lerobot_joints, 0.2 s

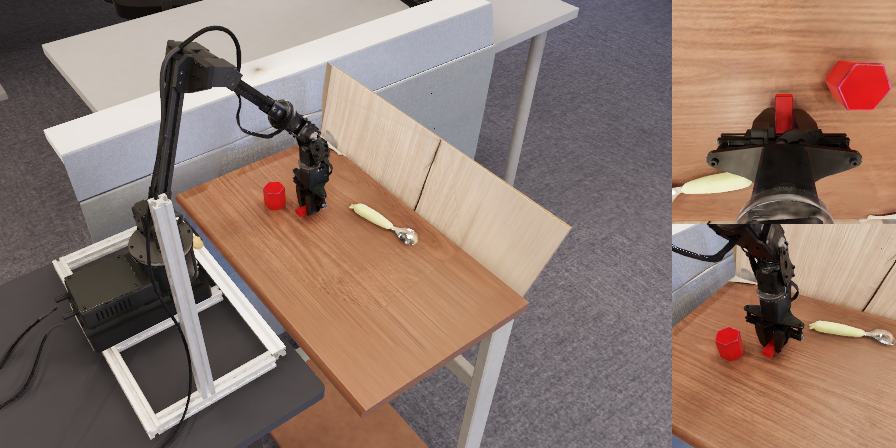R joints 8 20 29 2 41 4, 290 35 21, -1 0 -100, -2 100 0, 16. Camera -177 -763 798, 41 62 -67, 83 -56 -1
{"j1.pos": 7.7, "j2.pos": 19.5, "j3.pos": 28.8, "j4.pos": 2.2, "j5.pos": 41.5, "j6.pos": 4.4, "grip.pos": 30}

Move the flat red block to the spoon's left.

{"j1.pos": 8.3, "j2.pos": 20.9, "j3.pos": 28.8, "j4.pos": 2.6, "j5.pos": 39.3, "j6.pos": 4.7, "grip.pos": 0}
